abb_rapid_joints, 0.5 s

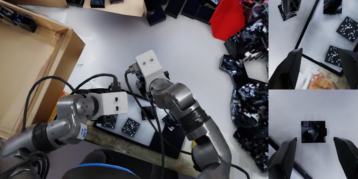R joints -50 -21 35 12 57 63 -20, 320 -41 35, 41 26 -88, 52 -85 -1, 52. L joints -37 38 -42 -37 26 77 -69, 227 45 85, 18 -43 -89, -98 -18 -11, 51. Camera 129 -21 888, 18 2 -98, 10 -99 0
T_ROB_R: MoveAbsJ [-50.4,-20.6,34.6,12.3,56.8,63.3,-20.5], vmax, fine, tool0;
T_ROB_R: g_MoveTo 51.8;
T_ROB_L: MoveAbsJ [-37.3,38.4,-41.5,-37.1,25.8,76.9,-68.5], vmax, fine, tool0;
T_ROB_L: g_MoveTo 51.2;

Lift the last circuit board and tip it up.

T_ROB_R: MoveAbsJ [-53.1,-17.3,39.0,23.5,51.4,55.4,-13.7], vmax, fine, tool0;
T_ROB_R: g_MoveTo 52.0;
T_ROB_L: g_MoveTo 52.4;
